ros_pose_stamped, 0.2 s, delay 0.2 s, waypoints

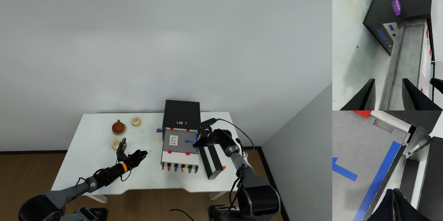R 342 -255 185, 35 15 -92, 38 -93 -1, 0. L 283 73 166, 63 -65 -43, 20 -40 89, 26. Camera -51 -34 945, 64 -2 -77, -3 -100 1
right_pose: {position: {x: 0.3420, y: -0.2553, z: 0.1849}, orientation: {x: -0.963, y: -0.187, z: -0.192, w: 0.041}}
right_gripper: {position: 0.0000}
left_pose: {position: {x: 0.2835, y: 0.0727, z: 0.1655}, orientation: {x: 0.804, y: 0.263, z: 0.233, w: 0.479}}
left_gripper: {position: 0.0259}

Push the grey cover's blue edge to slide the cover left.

right_pose: {position: {x: 0.3414, y: -0.2568, z: 0.1782}, orientation: {x: -0.963, y: -0.191, z: -0.187, w: 0.038}}
right_gripper: {position: 0.0006}
left_pose: {position: {x: 0.3452, y: 0.0499, z: 0.1728}, orientation: {x: 0.755, y: 0.288, z: 0.244, w: 0.537}}
left_gripper: {position: 0.0293}
